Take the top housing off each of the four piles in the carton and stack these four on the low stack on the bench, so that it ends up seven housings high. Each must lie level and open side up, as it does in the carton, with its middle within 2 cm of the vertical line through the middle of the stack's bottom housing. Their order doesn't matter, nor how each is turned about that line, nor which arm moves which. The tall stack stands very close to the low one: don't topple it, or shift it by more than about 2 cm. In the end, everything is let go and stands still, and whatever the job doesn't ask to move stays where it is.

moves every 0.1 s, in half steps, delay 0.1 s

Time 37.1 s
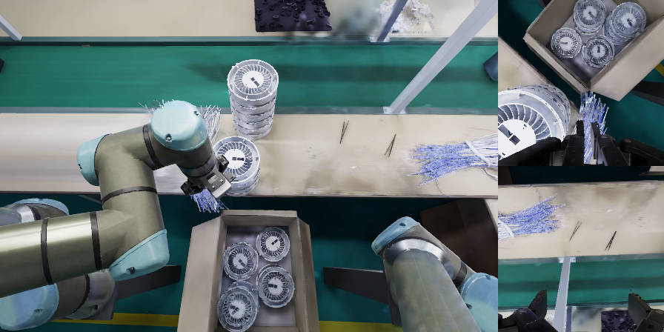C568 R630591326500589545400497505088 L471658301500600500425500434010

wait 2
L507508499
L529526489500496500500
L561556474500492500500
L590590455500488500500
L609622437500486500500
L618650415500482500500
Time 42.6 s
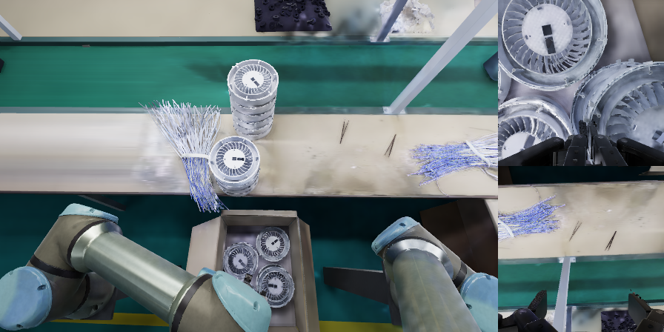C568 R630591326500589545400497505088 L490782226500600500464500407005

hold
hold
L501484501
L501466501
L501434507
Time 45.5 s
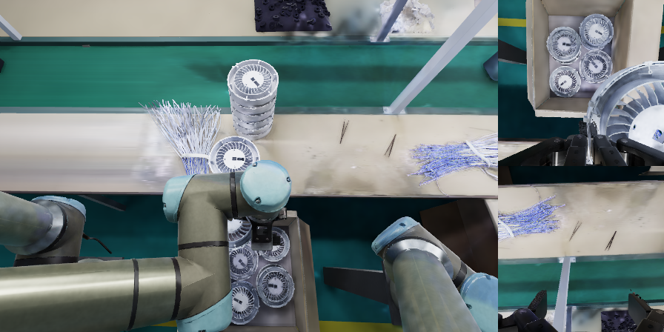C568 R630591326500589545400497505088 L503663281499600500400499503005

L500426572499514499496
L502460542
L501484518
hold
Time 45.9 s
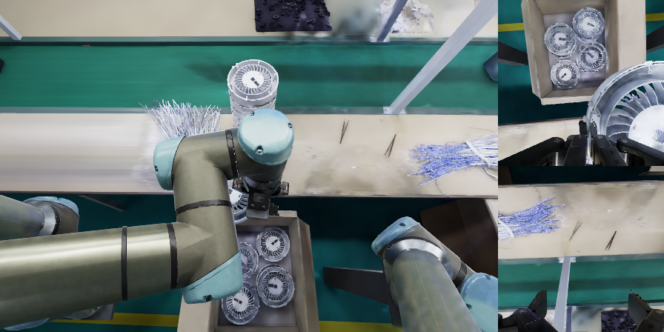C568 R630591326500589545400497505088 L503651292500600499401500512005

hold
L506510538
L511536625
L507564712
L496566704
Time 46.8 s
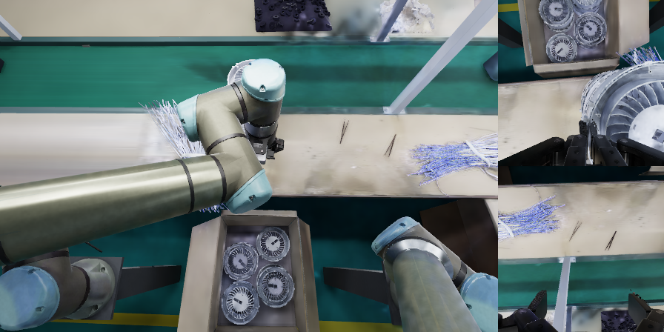C568 R630591326500589545400497505088 L504662325500600499401500512005

hold
L500500500
L500502500
L500504500
L500506500
L500506500
L499508499
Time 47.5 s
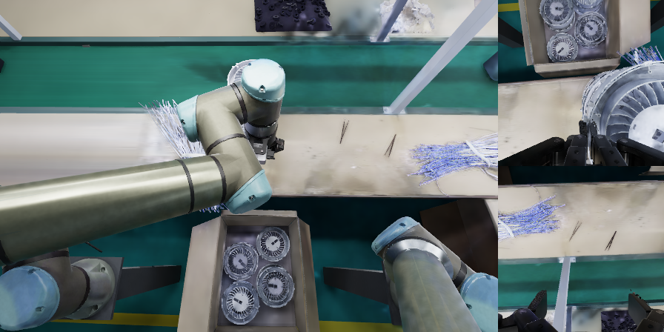C568 R630591326500589545400497505088 L504662325500600500401500512005

L499508499
L499508499
L500508500
L499508499
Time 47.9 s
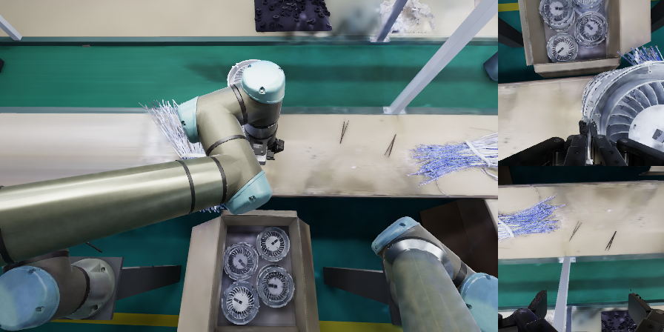C568 R630591326500589545400497505088 L504663325500600500401500512005

L499508499
L499508499
L500508500
L499510501
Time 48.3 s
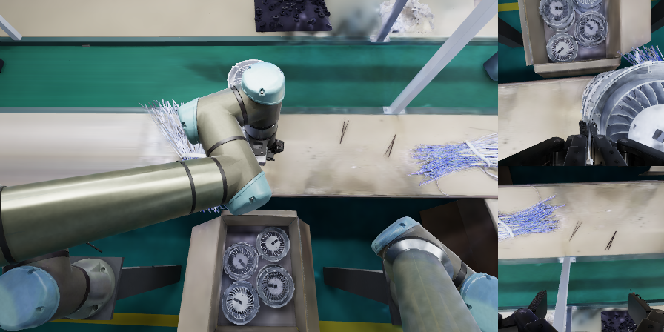C568 R630591326500589545400497505088 L504664325500600500401500512005

L499508501
L500500500
L500500500
hold
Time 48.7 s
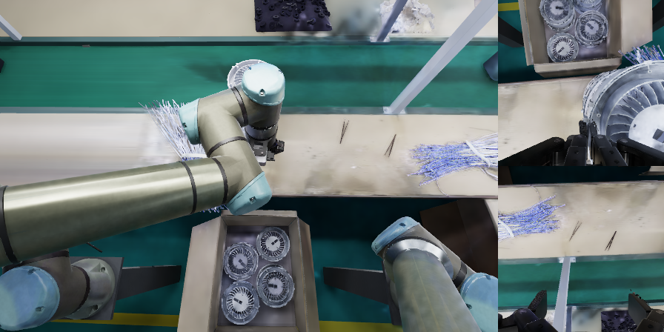C568 R630591326500589545400497505088 L504664325500600500401501512004

hold
L500500500500500500514
L500500500500500500506
L500486500500500500506
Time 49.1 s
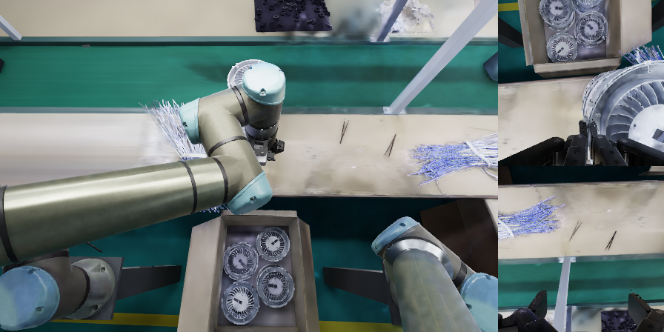C568 R630591326500589545400497505088 L504664325500600499401500512010

L500470500500500500495
L492446489
L486432477
L473428454
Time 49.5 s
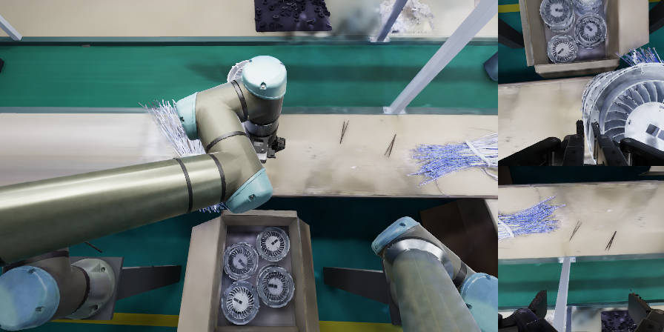C568 R630591326500589545400497505088 L504658324500600499401500512010

L465432440
L455438427
L455440424
L470462451
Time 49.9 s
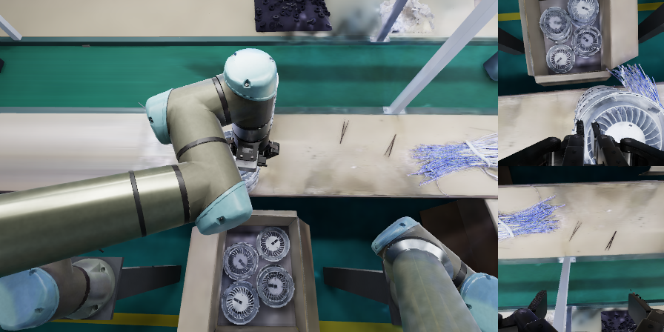C568 R630591326500589545400497505088 L498646313500600499401500512010

L486484480
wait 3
L506508497
L524530491
L550562480500504500500
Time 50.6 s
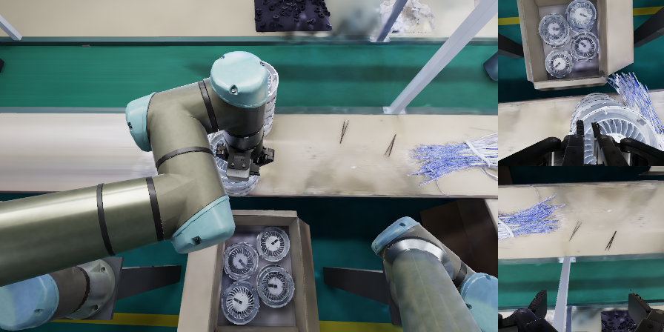C568 R630591326500589545400497505088 L496643308500600499401501512010

L576598466500506500500
L596630450500508500500
L606660432500508500500
L605686413500510500500
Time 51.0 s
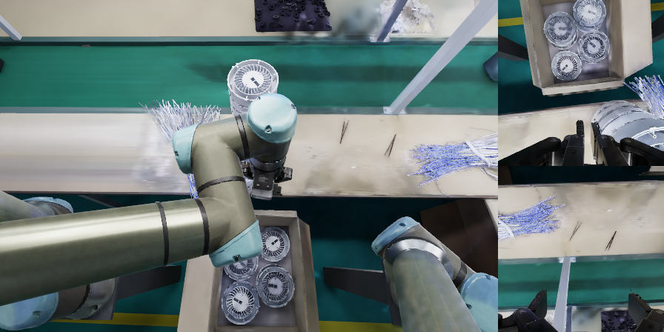C568 R630591326500589545400497505088 L509661302501600499401501515010

L597708396500512500500
L582726380501512501500
L561738370501512501500
L536746361501512501500
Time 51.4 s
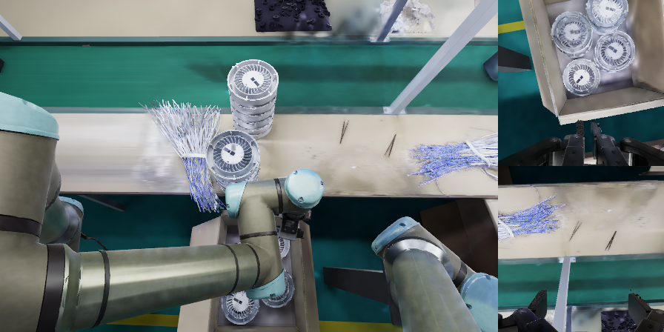C568 R630591326500589545400497505088 L526699283501600500402501522010

L507744360499512501500
L482736362499512501500
L459722370500512500500
L439706381501512501500
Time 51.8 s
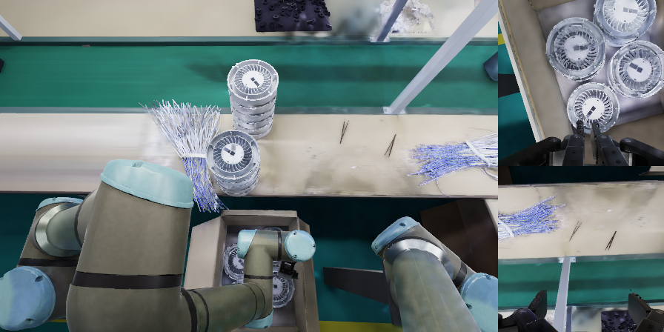C568 R630591326500589545400497505088 L528742259500600499404501529010

L426684399501512501500
L420658416501510501500
L419632433500508500500
L429604449500506500500
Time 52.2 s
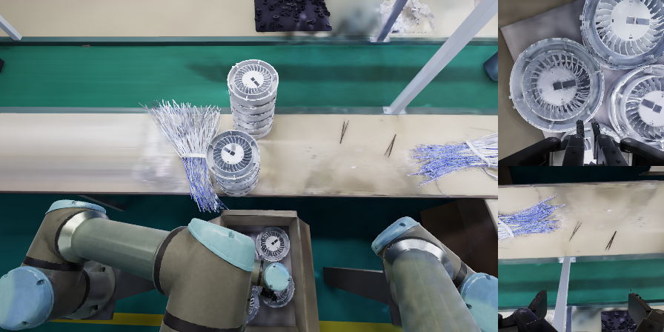C568 R630591326500589545400497505088 L515774241500600500407500536010

L443576466
L464544479500504500500
L483520491
L494504497
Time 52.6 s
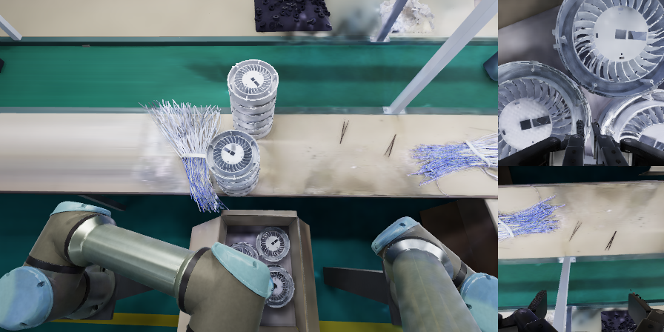C568 R630591326500589545400497505088 L506786235500600500408500538010

hold
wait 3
L500502500500500500505
L500504500500500500505
L499506501500500500505
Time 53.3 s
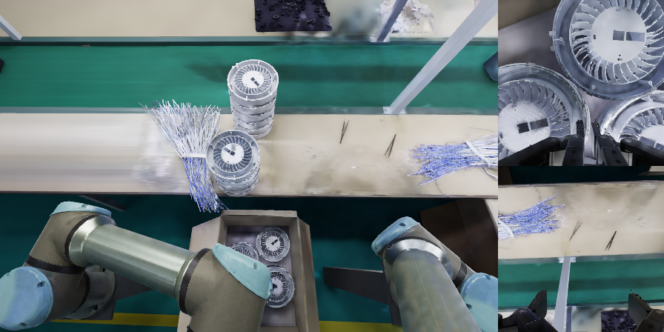C568 R630591326500589545400497505088 L505787235500600500408500539013

L499506501
L499504501
L499504501
L499506501
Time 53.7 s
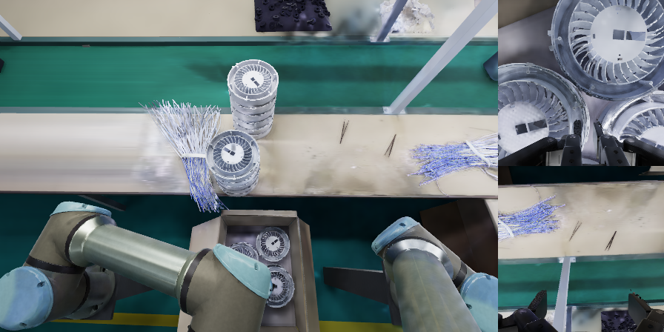C568 R630591326500589545400497505088 L505788235500600500408500539016

L499506501
L500506500
L500506500
L500506500
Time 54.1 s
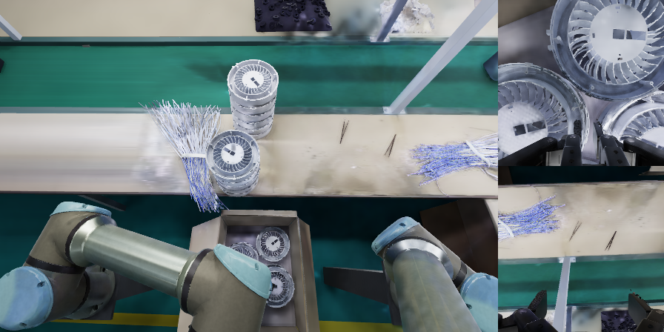C568 R630591326500589545400497505088 L505788235500600500408500539016

L500506500
L500506500
L500508500
L500506500
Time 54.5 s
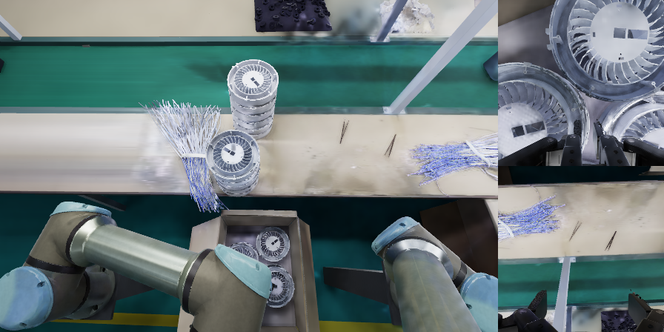C568 R630591326500589545400497505088 L505790235500600500408500539016

L500506500
L500506500
L500506500
L500506500
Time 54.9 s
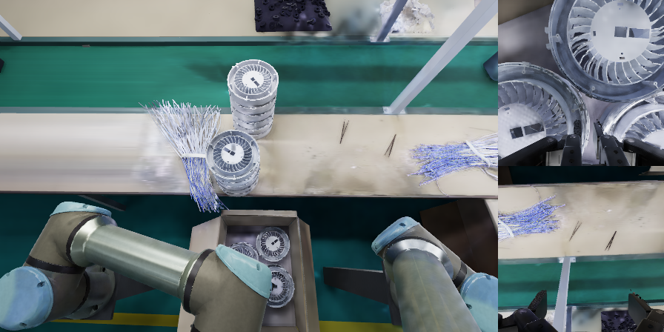C568 R630591326500589545400497505088 L505790235500600500408500539016

L500506500
L500506500
L500506500
L500506500
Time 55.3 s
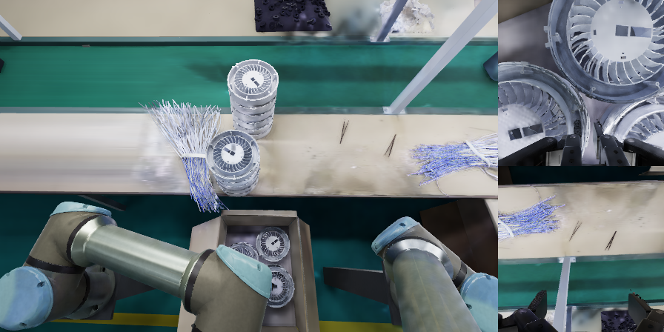C568 R630591326500589545400497505088 L505791235500600500408500539016

L500506500
L500506500500500500485
L500506500500500500485
L499506501500500500486
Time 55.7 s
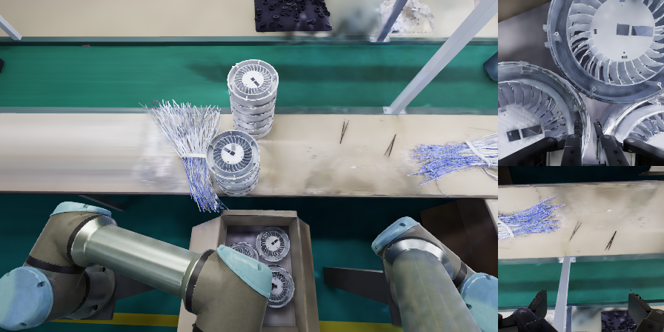C568 R630591326500589545400497505088 L505792235500600500408500539010

hold
hold
L500500500
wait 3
L500484500
L500466500
L497434500
